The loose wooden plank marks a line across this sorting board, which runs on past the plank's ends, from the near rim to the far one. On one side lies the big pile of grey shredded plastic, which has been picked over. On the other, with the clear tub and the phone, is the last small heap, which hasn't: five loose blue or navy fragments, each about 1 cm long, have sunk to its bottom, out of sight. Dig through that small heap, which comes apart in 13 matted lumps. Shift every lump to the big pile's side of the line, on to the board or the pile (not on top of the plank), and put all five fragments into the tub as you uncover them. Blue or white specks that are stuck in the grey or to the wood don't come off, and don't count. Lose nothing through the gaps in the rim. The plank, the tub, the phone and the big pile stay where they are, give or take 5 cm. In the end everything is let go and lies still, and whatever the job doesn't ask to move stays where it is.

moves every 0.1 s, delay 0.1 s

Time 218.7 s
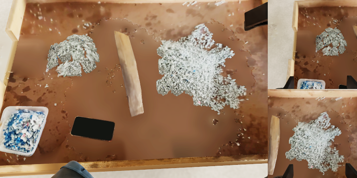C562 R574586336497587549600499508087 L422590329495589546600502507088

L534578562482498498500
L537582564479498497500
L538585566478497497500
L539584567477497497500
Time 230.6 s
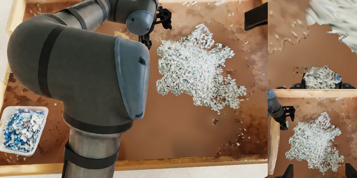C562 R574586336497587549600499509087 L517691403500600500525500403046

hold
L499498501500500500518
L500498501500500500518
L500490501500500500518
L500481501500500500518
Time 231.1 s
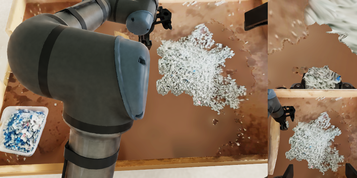C562 R574586336497587549600499509087 L517691402500600500525500403046

L497460501500500500518
L495441500500500500506
L471438498
L448441495
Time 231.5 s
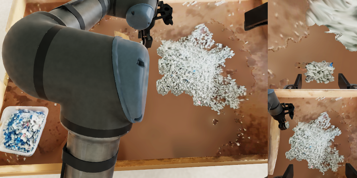C562 R574586336497587549600499509087 L517683402500600499525499403064

L423456493
L406470490
L396481489
L391488488
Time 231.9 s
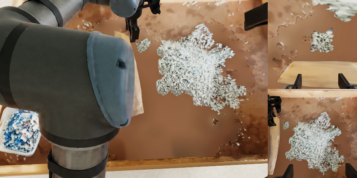C562 R574586336497587549600499509087 L501672401500600499525499403064

L389491488
L388493487
L387493487
L387493487
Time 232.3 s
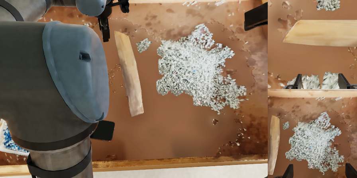C562 R574586336497587549600499509087 L474669399500600499525499403064

L387493487
L387494488
L392494488
L397495489
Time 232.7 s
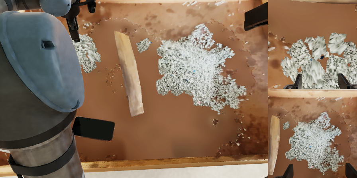C562 R574586336497587549600499509087 L447668396500600499525499403064

L415495490
L432496492
L455497494
L473498496
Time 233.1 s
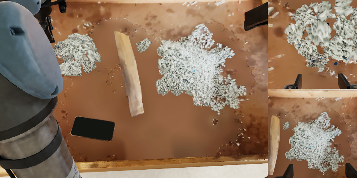C562 R574586336497587549600499509087 L426667393500600499525499403064

L485499498
L493499499
L497499500
hold
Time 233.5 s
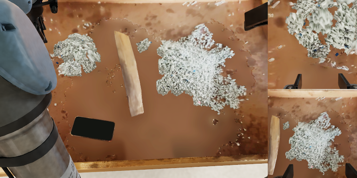C562 R574586336497587549600499509087 L420666393500600499525499403064

hold
L502500500
L502500501
L502500500
L502500500
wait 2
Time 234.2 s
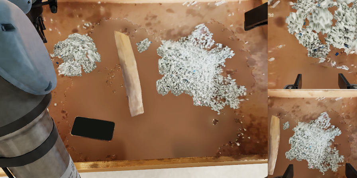C562 R574586336497587549600499509087 L420666393500600499525499403064

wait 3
L503506500500498500508
L507512500500496500508
L510527500500493500508
L512541499500491500508
